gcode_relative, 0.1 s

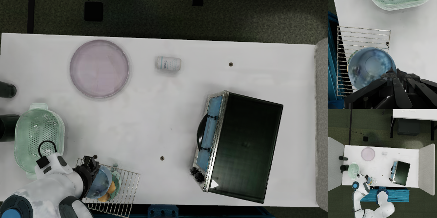R 316 246 190, -1 -4 -100, 99 -15 -1, 4. Camera 504 28 935, 4 -2 -100, 2 -100 3

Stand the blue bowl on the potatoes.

G91 G1 X-6.5 Y-1.3 Z0.2 A0.2 B0.1 C1.1 S0.1
